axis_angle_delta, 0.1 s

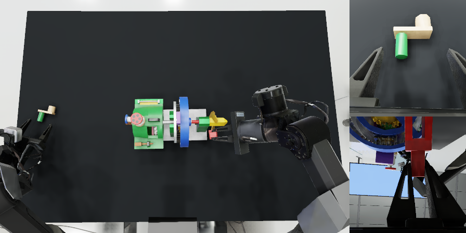R 363 -108 216, -3 74 -68, -99 -10 -7, 14. L 408 491 34, 86 -20 -47, -23 -97 -1, 72. Camera 325 3 853, 14 0 -99, 0 -100 0

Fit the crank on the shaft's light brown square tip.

right position: 2.1 2.2 -0.2; rotation: 0.85 0.37 -0.38 5.3; gripper: 0.0
left position: 0.0 0.0 0.0; rotation: -0.46 0.86 -0.21 0.1; gripper: 7.2
